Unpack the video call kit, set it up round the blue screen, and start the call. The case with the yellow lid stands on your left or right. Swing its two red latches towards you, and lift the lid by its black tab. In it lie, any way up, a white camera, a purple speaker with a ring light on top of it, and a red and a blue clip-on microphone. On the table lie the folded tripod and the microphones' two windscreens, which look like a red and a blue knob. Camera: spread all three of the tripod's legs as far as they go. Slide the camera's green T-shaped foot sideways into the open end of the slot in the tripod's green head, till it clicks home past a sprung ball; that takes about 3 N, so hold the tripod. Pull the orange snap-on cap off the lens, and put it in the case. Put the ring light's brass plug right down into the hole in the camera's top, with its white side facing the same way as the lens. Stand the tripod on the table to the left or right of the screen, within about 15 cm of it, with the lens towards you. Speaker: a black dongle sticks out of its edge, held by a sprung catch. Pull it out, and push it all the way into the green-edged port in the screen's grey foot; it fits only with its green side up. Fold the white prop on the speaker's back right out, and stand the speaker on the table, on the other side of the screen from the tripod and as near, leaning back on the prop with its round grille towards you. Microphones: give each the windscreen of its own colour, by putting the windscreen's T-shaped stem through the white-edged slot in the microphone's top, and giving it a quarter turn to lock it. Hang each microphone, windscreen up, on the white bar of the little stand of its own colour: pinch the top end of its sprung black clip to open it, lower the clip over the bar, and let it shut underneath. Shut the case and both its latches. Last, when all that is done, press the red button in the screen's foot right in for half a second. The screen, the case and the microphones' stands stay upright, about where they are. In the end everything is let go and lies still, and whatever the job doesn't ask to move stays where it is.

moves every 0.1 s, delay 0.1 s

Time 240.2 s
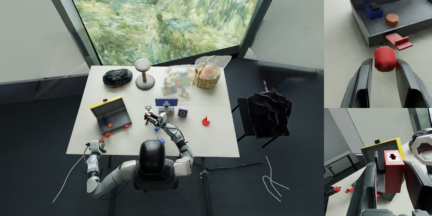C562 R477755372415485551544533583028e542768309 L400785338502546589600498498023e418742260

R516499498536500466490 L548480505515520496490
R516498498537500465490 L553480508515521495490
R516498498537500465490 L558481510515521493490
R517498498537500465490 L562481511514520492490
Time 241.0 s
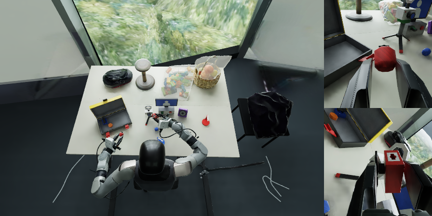C562 R489755370416519551523428565028e559753312 L438771345547510587588490453023e421750262

R518497502534501469490 L576486518506516489490
R518496503533501470490 L576488517505515489490e510534531
R518495504532501472490 L576489517503515489490e515535536
R518495505532502472490 L576490518502515490490
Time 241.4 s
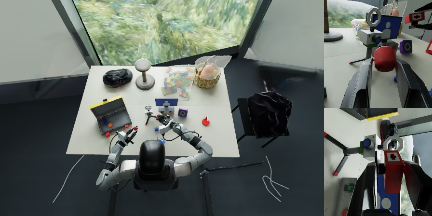C562 R495755369424529559489406532028e565746310 L462764353562493579577483438023e423760272

R518496505530502473490 L577491518500514492490
R518495505530502474490 L577492518499513492490
R516494506525502479490 L564496515498511494490
R513494505520502484490 L553499512498509496490
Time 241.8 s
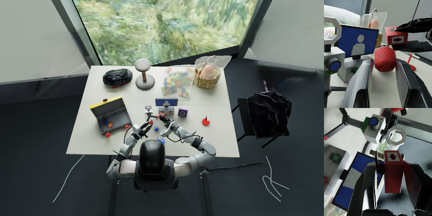C562 R499755368434531568458409500028e567742308 L487759361570483569565476428023e431771288

R509495506512502491490 L532502504499506499490
R507495506507503496490 L519500499500504501490
R506496506503503499490 L510499496501503501490
R506495506502503500490 L509496496502503501490
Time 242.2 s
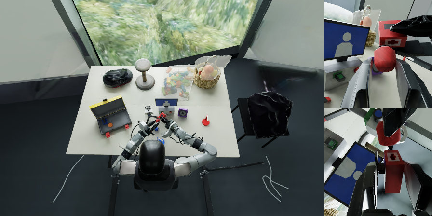C562 R501755368436529571449415489028e568740307 L495760364573484566561472426023e436773294

R505496506502502500490 L509494496503503500490
R505496506502503500490 L509494496503503500490
R505496505 L507495497502502500490
R504497504 L504495498
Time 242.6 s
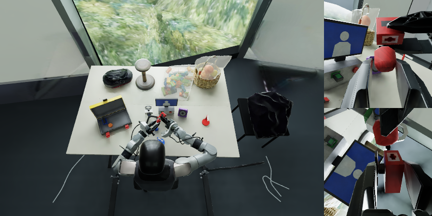C562 R501754369437529572448415489028e568740307 L497760364574484565560473425023e437773295

R502499502 L502497499
hold
hold
hold
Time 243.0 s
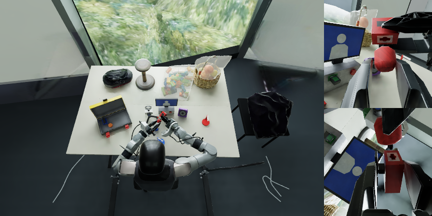C562 R502754369438528574448415489028e568740307 L498759363575483564560474424023e437773295

hold
L502497501501501499490
L503493503501502499490
L502495502
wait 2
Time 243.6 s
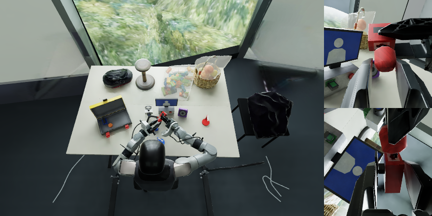C562 R502754369438528574448415489028e568740307 L499757364576482563558475423023e437773297

hold
L498501501
hold
hold
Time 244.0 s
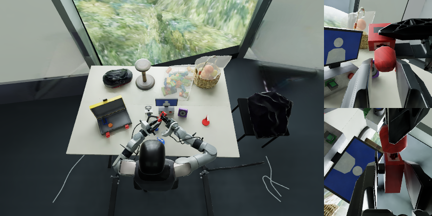C562 R502754369438528574448415489028e568740307 L499757364576482563558474423023e437773297

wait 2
L501500502
L502499503
L503499503
L503497503
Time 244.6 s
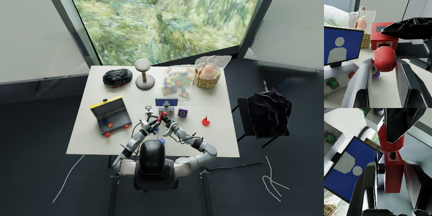C562 R502754369438528574448415489028e568740307 L499757364576482563558474423023e437773297

L503499502
L503500501
L504500500
L505500499
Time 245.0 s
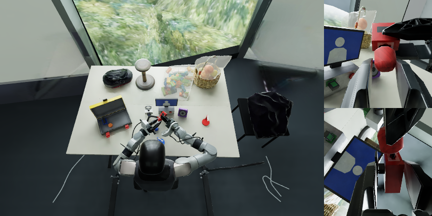C562 R502754370439528574448415489028e568740307 L499757365575482563558474423023e438773298

L503500501
L501500502
L502499502
L503497502
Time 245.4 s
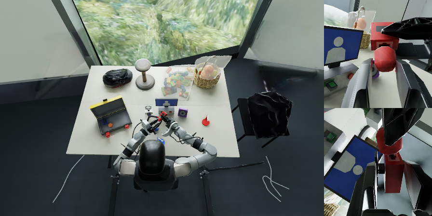C562 R502754370439528574448415490028e568740307 L499757365576482563558473423023e438773298

L502496502497501504490
R498500498 L502495501494503508490
R498500498 L501495500492504509490
R498500498 L501495500492504509490
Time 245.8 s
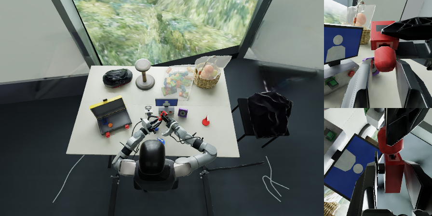C562 R503754370440528575448415490028e568740307 L500757365578490562558474423023e436771300

R498500498 L501495501493503507490
R497501498 L502495501495502506490
R497501498 L502495501497501503490
R497501498 L501495501
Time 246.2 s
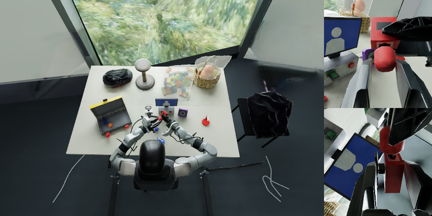C562 R503753370440528575448415490028e568740307 L500757366581503559557473423023e433767305

R497500498 L500500500
R497500498 L500500500500500500490
R498500498
L500498501
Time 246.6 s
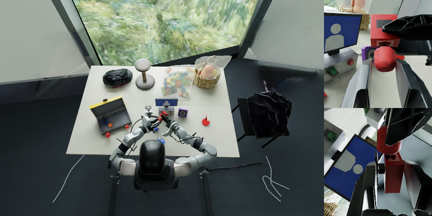C562 R503754370439528574448415490028e568740307 L500758365581505559557471423023e433767305

L500496502
L501496502
L501496502
L500497501
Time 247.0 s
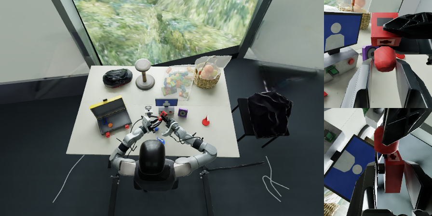C562 R502753370439528574448415489028e568740307 L500758365581505559558472423023e433767305

L500497501
L500497501
L497499498
L495500495
L493501493
R502501502 L492502492
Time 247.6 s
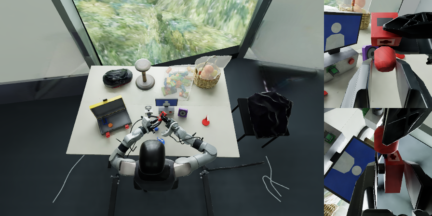C562 R502753369438528573449415489028e568740307 L499758365581505559557472423023e432767304

R504500504 L494502495
R505499505 L497501497
R505499505 L498503498
R505499504 L498504498
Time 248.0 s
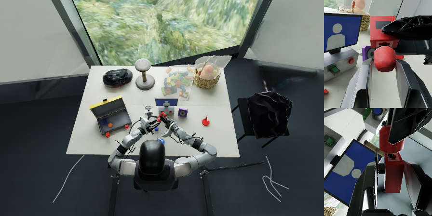C562 R501754369437528572448415488028e568740307 L498757363581503559557472423023e431767302

R503499503 L498504499
R502499502 L499504499
R501499501 L499503499
L499503499
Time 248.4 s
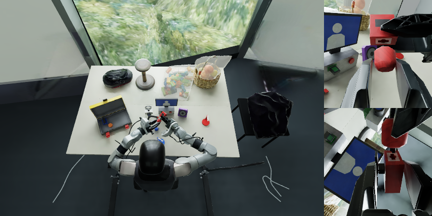C562 R502754369438528574448415489028e568740307 L498758363581503559557472423023e431767302

L499502500
hold
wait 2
L501500502504498496490
L503499503508496491490
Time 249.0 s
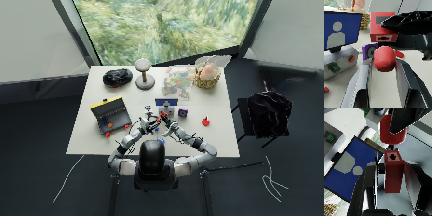C562 R502754369439528574448415489028e568740307 L497758363581503559557472423023e431768301

L504497504511494488490
L504497503512494488490
L503497502508496492490
L502499500504499497490
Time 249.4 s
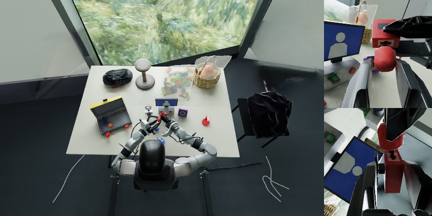C562 R502754369439528574448415489028e568740307 L498758364576486564559472424023e436772297

L502499499
L503500498
L503500498
L503499498
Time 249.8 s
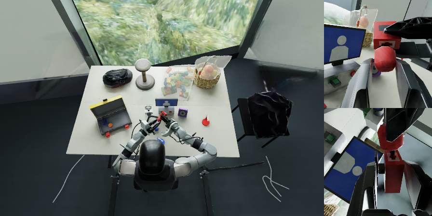C562 R502754369438528574448415489028e568740307 L498757365575484564559473424023e437773297

L502499499
L502499499
hold
hold
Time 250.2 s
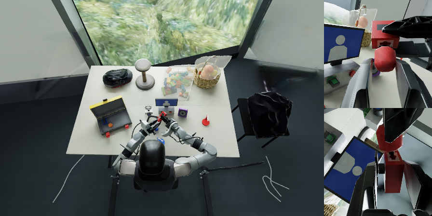C562 R502754369439528574448415489028e568740307 L498758364575484564559473424023e437773297

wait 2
L499498500
L498497499501499499490
L498498499
L498499500
hold
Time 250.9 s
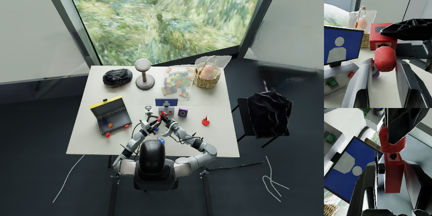C562 R502754369439528574448415489028e568740307 L499757364575483564559473424023e437773297

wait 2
L500501501
L501500502
L502499503
L502499503
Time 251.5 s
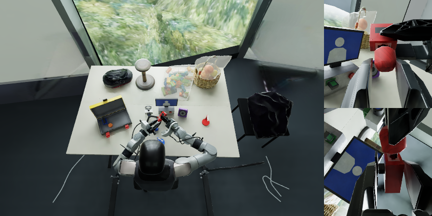C562 R502754369439528574448415489028e568740307 L499756364575482564559473424023e438773297

L502501502
L502502502
L502502502
L502502502
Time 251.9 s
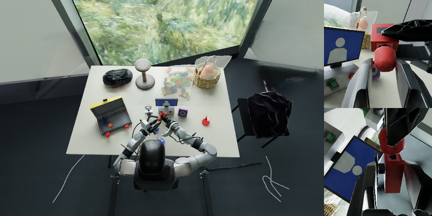C562 R502754370439528574448415489028e568740307 L499757365575483564559473424023e438773297

L503501501
L503501500
L503500501
L502499501
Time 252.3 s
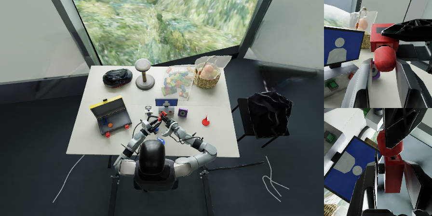C562 R502754369439528574448415489028e568740307 L499757365575482564559473424023e438773298

L501498502496501504490
L501498501493503507490
L501497500491504509490
L501497500490504509490
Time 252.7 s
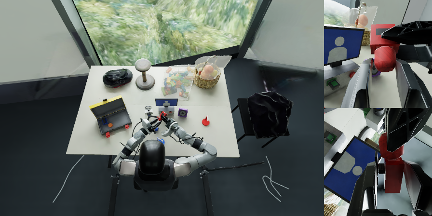C562 R502754369439528574448415489028e568740307 L500756366577489564560474424023e437771300

L501497500492504508490
L501497500493503506490
L500498501496502503490
hold
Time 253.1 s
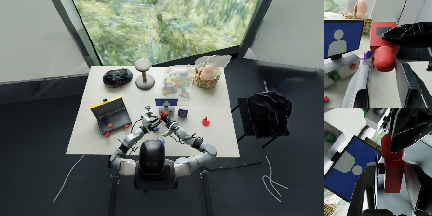C562 R502754370439528574448415489028e568740307 L500756366579502561560473424023e434768304

hold
hold
hold
hold
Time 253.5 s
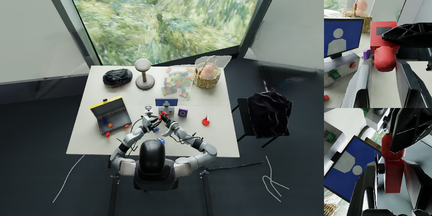C562 R502754370439528574448415489028e568740307 L500756366579504561559473424023e433767305

hold
hold
hold
R500500500504496505490 L500499500496503495490
R500500500509493510490 L500499500492506490490
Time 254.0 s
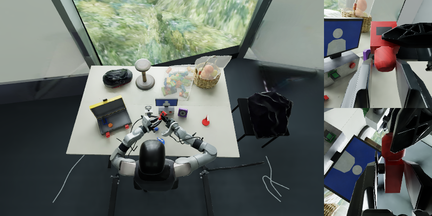C562 R502753370438527574449415489028e568741307 L500755366580503560558472424023e433767305

R500501500512490512490 L500500500488509486490
R500500501513490513490 L500500500487509485490
R499500500513490513490 L500501500486510485490
R500501500512491513490 L501501499486510486490
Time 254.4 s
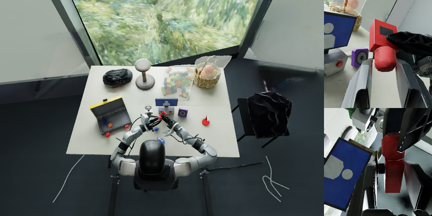C562 R502753370428506569465411472028e568743305 L500755366585498552545454424023e434767306

R500501500513491513490 L501501499486510486490
R500502500513490513490 L501501499486510486490
R500503500513490513490 L501501498486510485490
R501503499512490513490 L501501498486511485490
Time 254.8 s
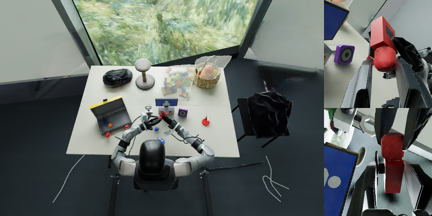C562 R502753370422482560485412454028e566749306 L500755366590491543528436428023e435767308

R501502500512491513490 L501501498487511485490
R501502500512491512490 L501501499487511486490
R501503500508495507490 L501502498491507491490
R502504500503498502490 L501503497494503495490
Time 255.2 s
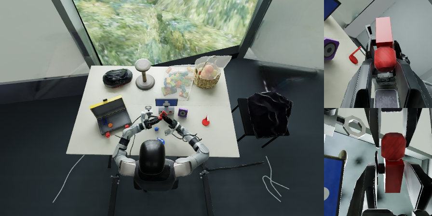C562 R501752370421461547505419441028e561753310 L500755366592481534508423437023e437766310

R501502499 L499502495498501498490
L497503494
L498502495
L499501497
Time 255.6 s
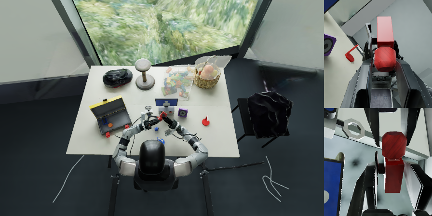C562 R501753369420460544507420440028e560754311 L499756365592480534505421439023e437767310

R502500502 L500501497
R502500502 L500501497
R502500501 L500501498
R502500502 L500501498
R502500502 L500501498
R502500502 L500500498
R502500502
R502500502
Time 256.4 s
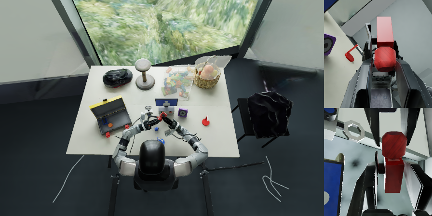C562 R501753369420460544507420440028e560754311 L499756365592480534505421439023e436767309

R501500502
L500500499500501500522
R501499502 L500500499500501500522
L500501500499500500517
R497499497
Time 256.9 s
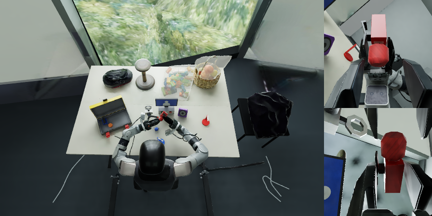C562 R502754370420461546505420440028e560754311 L499755364592479533504421438043e436767309

R497499497
R497499497
R498499498
R498499498
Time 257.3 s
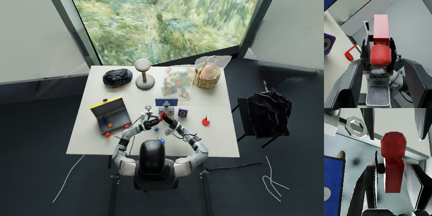C562 R502753370420460545505420440028e560754311 L499756364592480533505421439043e436767309

hold
L494501498
L488503495
L480503492
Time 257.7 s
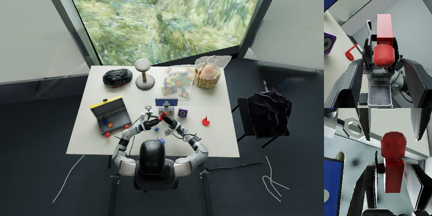C562 R502753369420460545506420440028e560754311 L498757364592480534505420440043e436767308

L475503490
R513500498496507506490 L492499494500500504500
R526500495491514512490 L511495499498498509500
R545498494484524522490 L531494503495497515500
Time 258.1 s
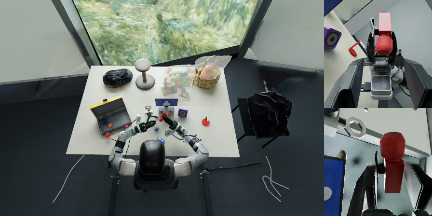C562 R504754369423459550506418442028e561755308 L493758362592484535508420441043e432766306

R556495495480530529490 L540495504494495518500
R564495497476531534490 L546499503493495520500
R566496500475529536490 L547503503492495520500
R566500502475524538490 L547508504493496518500e540502523
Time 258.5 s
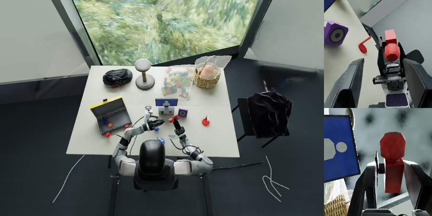C562 R524755366462457582519410461028e565757293 L507756364591506540529420447043e439766312

R566505503475521540490 L546511505493496517500e546501520
R567508506475516544490 L545518506494495517500
R567510508477512547490e505492479 L542522511495494518500
R566511512482506550490e503494483 L546526509496495515500
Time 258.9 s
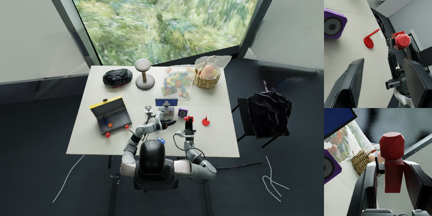C562 R548759367504478597555419480028e568755283 L525759364587526542545423455043e454765319

R567511515486504552490 L547528510497495513500
R571513519492499552490 L547533510498495511500
R571515520497496553490 L547535511499496510500
R563513518502496545490 L539533510500497508500
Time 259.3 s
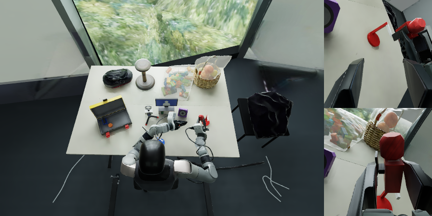C562 R571765373512502599593464489028e568755281 L543767366582539543555427460043e468761322

R553511515505496535490 L530531509501498506500
R532509507503498519490 L514520507501498504500
R518506500501500508490 L505510504502499503500
R506503496 L501501502503500502500
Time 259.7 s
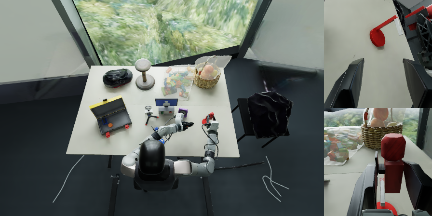C562 R586769379508501600600502492028e565758289 L552776368579544544560429463043e478756322

R503500498 L502498500503501501500
R502499498 L502498499503501501500
R502499498 L502498499503501501500
R501499499 L502498500
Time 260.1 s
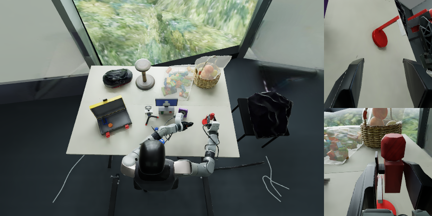C562 R586770378508502600600504492028e565758289 L552776368578544544561430463043e478756322

R501498500 L502498500
hold
hold
hold
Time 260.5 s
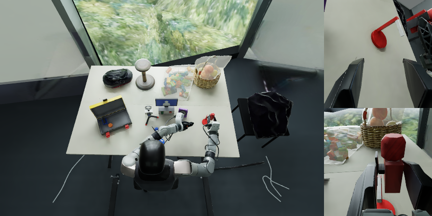C562 R587769378508501600600503492028e566758289 L553776368578543545561431461043e478756322

hold
R500503501
R499506502500501500490
R498508502
R497511502
R498508501500501499490
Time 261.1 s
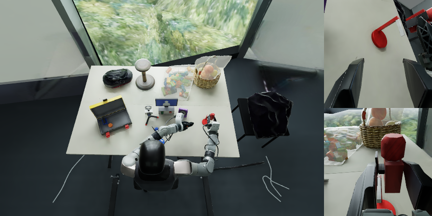C562 R587770378509500600600504491028e565759290 L553776368578544545561431461043e478756322

R498509501
R497510500
R498510500
R497510500
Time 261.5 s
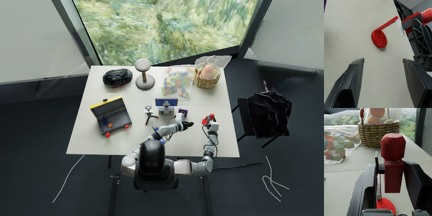C562 R587773378510500599599504490028e564760291 L553776368578544545561431461043e478756322

R497510501
R497511500
R497514500
R500500500500500500490
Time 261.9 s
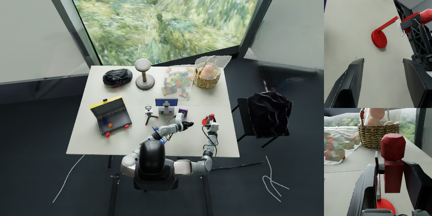C562 R587773379510497599599503490028e563761292 L553776368578544545561431461043e478756322

hold
R498502500
R498502500
R498502500
